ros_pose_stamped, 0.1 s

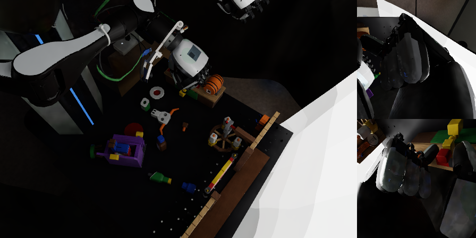R 379 159 67, -1 34 -94, -100 -3 0, 22, tips 38 96 69, 40 48 74, 24 75 5, 40 72 -8, 55 71 -20. L 413 306 237, -20 -3 -98, 98 -8 -20, 0, tips 19 -84 76, 18 -58 77, 14 -73 18, 31 -74 7, 48 -74 -3. Camera 628 -214 665, -28 38 -88, 80 59 0
right_pose: {position: {x: 0.3786, y: 0.1586, z: 0.0670}, orientation: {x: -0.706, y: 0.688, z: 0.122, w: 0.120}}
right_gripper: {position: 0.0223}
right_thumb: {thumb_x: 0.0383, thumb_y: 0.0959, thumb_z: 0.0695}
right_index: {index_x: 0.0395, index_y: 0.0482, index_z: 0.0739}
right_middle: {middle_x: 0.0241, middle_y: 0.0747, middle_z: 0.0054}
right_ring: {ring_x: 0.0399, ring_y: 0.0721, ring_z: -0.0078}
right_little: {little_x: 0.0552, little_y: 0.0705, little_z: -0.0196}
left_pose: {position: {x: 0.4129, y: 0.3064, z: 0.2371}, orientation: {x: -0.731, y: -0.674, z: 0.086, w: 0.059}}
left_gripper: {position: 0.0000}
left_thumb: {thumb_x: 0.0194, thumb_y: -0.0843, thumb_z: 0.0762}
left_index: {index_x: 0.0176, index_y: -0.0575, index_z: 0.0772}
left_middle: {middle_x: 0.0143, middle_y: -0.0732, middle_z: 0.0178}
left_ring: {ring_x: 0.0309, ring_y: -0.0735, ring_z: 0.0074}
left_little: {little_x: 0.0478, little_y: -0.0736, little_z: -0.0028}

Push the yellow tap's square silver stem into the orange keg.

right_pose: {position: {x: 0.3785, y: 0.1586, z: 0.0661}, orientation: {x: -0.705, y: 0.687, z: 0.124, w: 0.122}}
right_gripper: {position: 0.0000}
right_thumb: {thumb_x: 0.0384, thumb_y: 0.0917, thumb_z: 0.0684}
right_index: {index_x: 0.0393, index_y: 0.0520, index_z: 0.0725}
left_pose: {position: {x: 0.4131, y: 0.3063, z: 0.2371}, orientation: {x: -0.731, y: -0.674, z: 0.086, w: 0.059}}
left_thumb: {thumb_x: 0.0197, thumb_y: -0.0842, thumb_z: 0.0760}
left_index: {index_x: 0.0176, index_y: -0.0574, index_z: 0.0772}
left_middle: {middle_x: 0.0142, middle_y: -0.0732, middle_z: 0.0177}
